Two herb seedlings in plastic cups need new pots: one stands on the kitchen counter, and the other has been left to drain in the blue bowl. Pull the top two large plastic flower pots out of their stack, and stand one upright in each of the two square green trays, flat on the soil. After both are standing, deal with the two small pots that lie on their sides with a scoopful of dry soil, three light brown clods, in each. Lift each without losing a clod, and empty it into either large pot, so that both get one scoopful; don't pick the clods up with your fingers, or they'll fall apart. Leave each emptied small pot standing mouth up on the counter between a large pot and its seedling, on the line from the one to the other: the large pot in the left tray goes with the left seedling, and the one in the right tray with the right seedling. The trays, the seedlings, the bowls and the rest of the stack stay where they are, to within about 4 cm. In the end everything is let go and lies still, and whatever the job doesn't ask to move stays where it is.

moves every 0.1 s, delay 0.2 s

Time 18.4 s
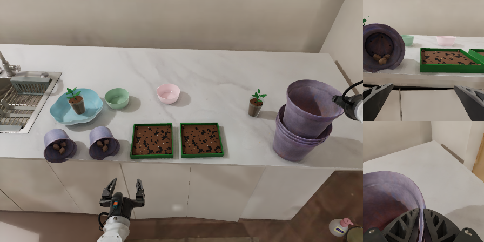C547 R642642408523556579592515463003e613634284 L456709370501515599600498500076e454680228

R500485502e502490502
R500497501e503494499
R503497499
R504495499
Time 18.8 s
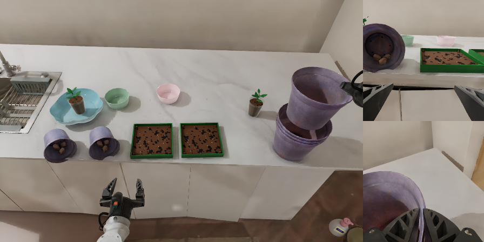C547 R642632408522555580592516464003e613630287 L456709370501515599600498500076e454680228

R503496500
R502496500
R502497500
R501498499
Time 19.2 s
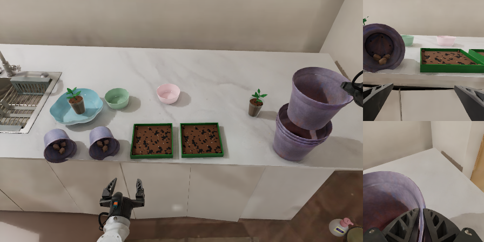C547 R643632408523555580592516463003e614630286 L456709370501515599600498500076e454680228

R501498499
R501498500
R502497500
R502497500
R502497500
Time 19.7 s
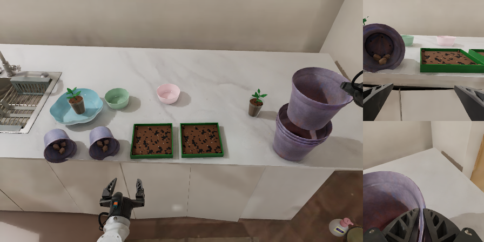C547 R643632408523555580592516463003e614630286 L456709370501515599600498500076e454680228

R502497500
R502497500
R501498500
hold
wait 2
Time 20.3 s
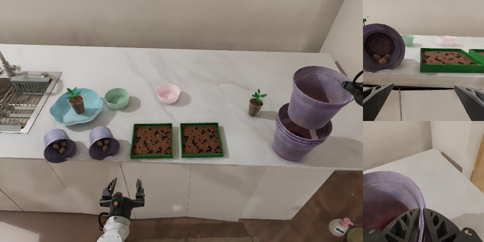C547 R643631408523555581592516463003e614630286 L456709370501515599600498500076e454680228

R492500501499499500497
R483500502500498500497
R470499505500495501497
R464501506500495500497e502497497
R465502506500495500497e504494496
R468499504500496499497
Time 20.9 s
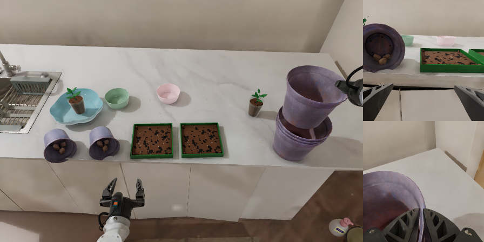C547 R635631409520555581593516466003e613630287 L456709370501515599600498500076e454680228

R469496504500497499497
R461498506500495500497
R473500505500496501497e502493500
R473501505500496500497e503491499
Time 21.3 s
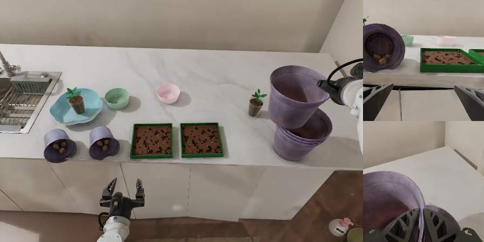C547 R622631411516555582594515471003e613629287 L456709370501515599600498500076e454680228

R473496503501497499497
R463494505502495500497
R474500504500496500497
R473503505500497500497
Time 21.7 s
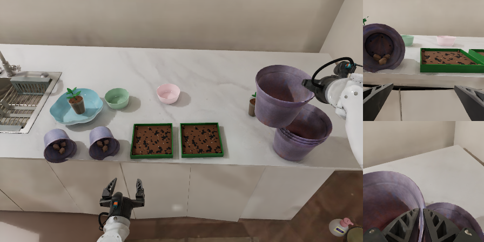C547 R611631413512555583596516476003e613628288 L456709370501515599600498500076e454680228

R468503505500496500497e498496506
R458505506500494501497e497496508
R476499504500497500497
R477499504501497500497
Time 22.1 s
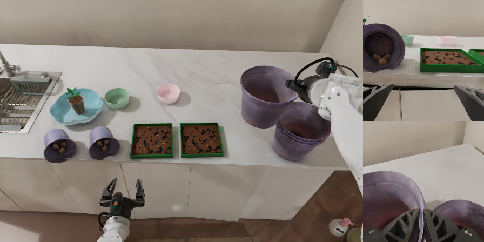C547 R599633414507555583597516481003e611629290 L456709370501515599600498500076e454680228

R468505505500496500497
R460509506500495500497
R472506504500496500497e497498506
R474506504500496500497e497497505
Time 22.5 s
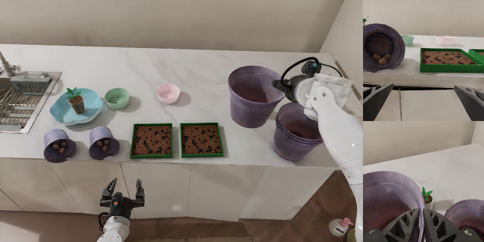C547 R588634416504555584598516485003e610629293 L456709370501515599600498500076e454680228

R472505504500496500497
R463507506500495500497
R473507504500497500497
R473506504500497500497
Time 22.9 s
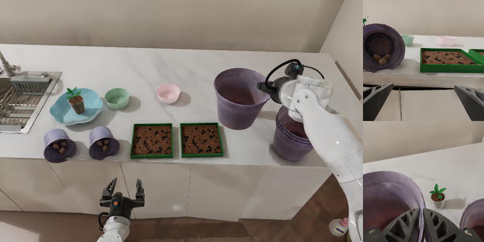C547 R577637418499555583598516491003e607629296 L456709370501515599600498500076e454680228

R469508504500496500497
R461512505500495501497
R474507504500496500497
R474508503500496500497e493500507
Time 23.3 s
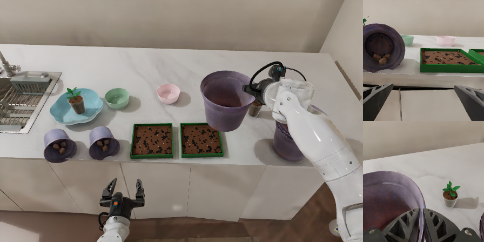C547 R566640419495555583599516495003e604631300 L456709370501515599600498500076e454680228

R470509505500496500497e491500509
R462510505500495500497
R475505504500497500497
R474506504500497500497
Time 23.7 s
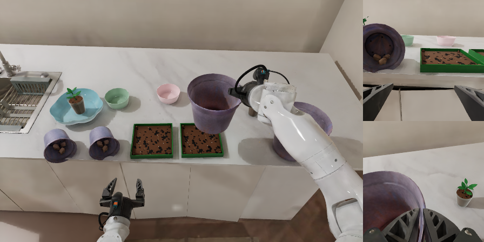C547 R555643421491555583599516500003e600632303 L456709370501515599600498500076e454680228

R470507505500496500497
R460511505500495501497
R474506503500497501497
R474507503500496500497
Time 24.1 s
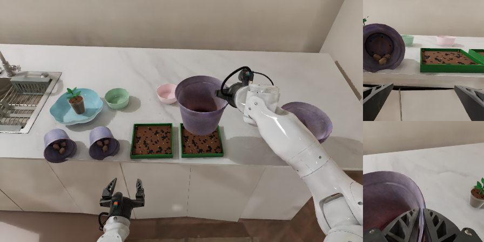C547 R544646422487555582599516505003e595634307 L456709370501515599600498500076e454680228

R470509505500496500497
R461511505500495500497
R473506503500496500497
R473506503500496500497
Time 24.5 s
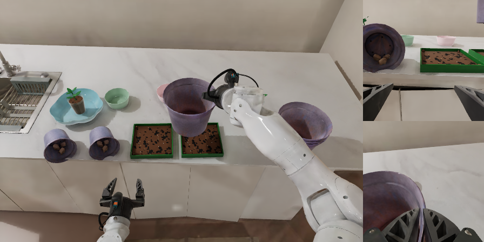C547 R533650424483555582598516509003e590635310 L456709370501515599600498500076e454680228

R470508505500496500497
R460511505500495501497
R473505503500497501497
R474506503500497500497
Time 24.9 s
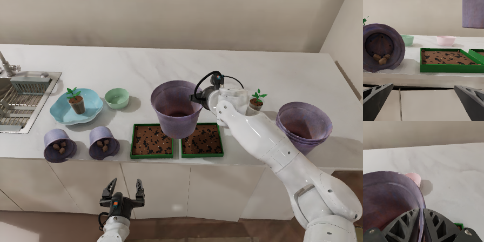C547 R522653425479555581598516515003e584636313 L456709370501515599600498500076e454680228

R470509505500496500497
R461513504500495500497
R475507502
R478511502500498500497
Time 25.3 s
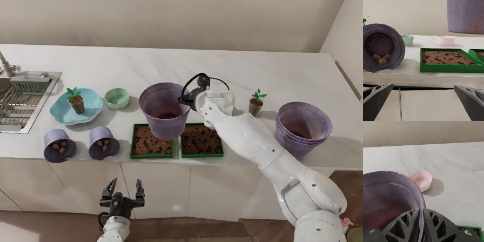C547 R511657427475555580597516519003e578637316 L456709370501515599600498500076e454680228

R476519504500498500497e480509503
R473523502499497500497e479510503
R477525500
R485524501
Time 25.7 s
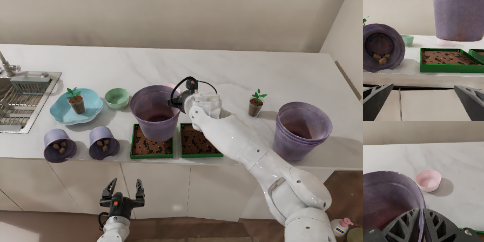C547 R502662429473554579596515522003e571638318 L456709370501515599600498500076e454680228

R488524499
R490519499
R494511499
R497509499
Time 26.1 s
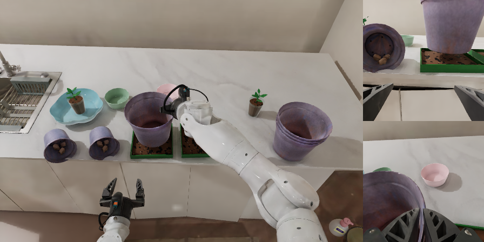C547 R496670429472555579596516523003e566641318 L456709370501515599600498500076e454680228

R499510500
R499511499
R499510499
R499509499
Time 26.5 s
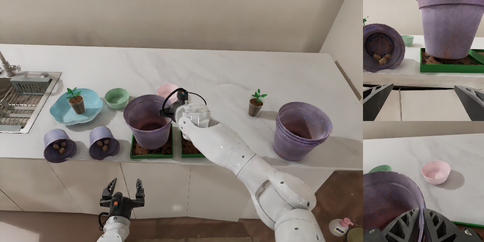C547 R496673429472555579596516523003e565642318 L456709370501515599600498500076e454680228

R499509499
R499508499
R498507499
R499505499500499500523
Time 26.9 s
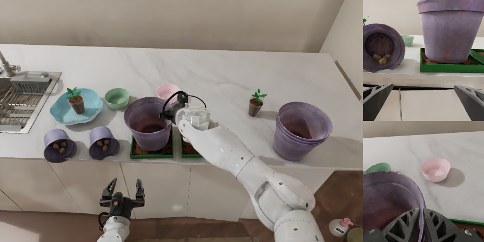C547 R496676429472555579596516523003e565643317 L456709370501515599600498500076e454680228

R499503499500499500523
R500502500500500500517
R500502500
R500502499
